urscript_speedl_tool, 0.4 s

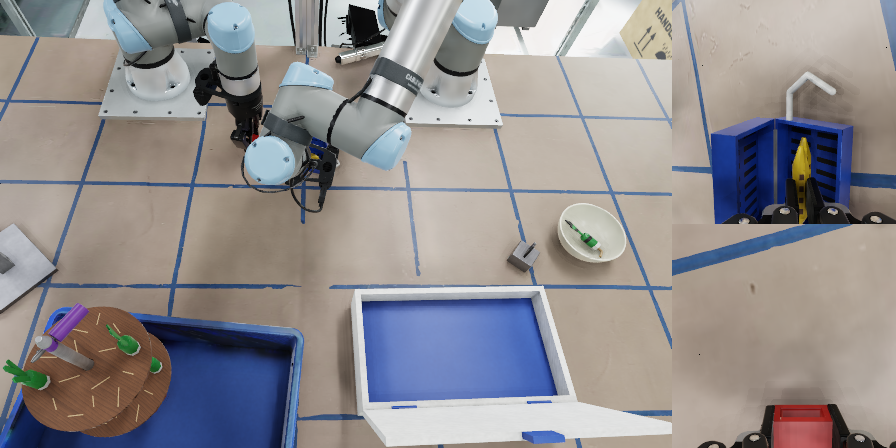R -150 793 672, 0 100 0, 24 0 97, 39. L -26 772 624, 16 74 65, -18 67 -72, 10. Camera 813, 5 86 50, 100 -6 0

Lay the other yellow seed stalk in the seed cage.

speedl(in_tool([0.000, 0.000, 0.000, 0.00, 0.00, 0.00]), a=5) # right
rq_move(255) # right
speedl(in_tool([0.000, 0.000, 0.002, 0.00, -0.01, 0.01]), a=5) # left
rq_move(182) # left
